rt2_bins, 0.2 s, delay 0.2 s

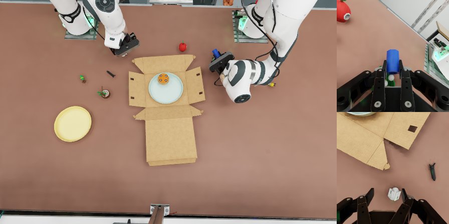R 209 -211 71, -14 -1 -99, 54 -84 -7, 71. L 208 287 46, -91 -15 -39, -35 79 51, 26. Camera 838 29 927, -32 -1 -95, -2 100 0

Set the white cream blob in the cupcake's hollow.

0 127 126 128 127 129 125 51 128 128 129 121 137 128 216
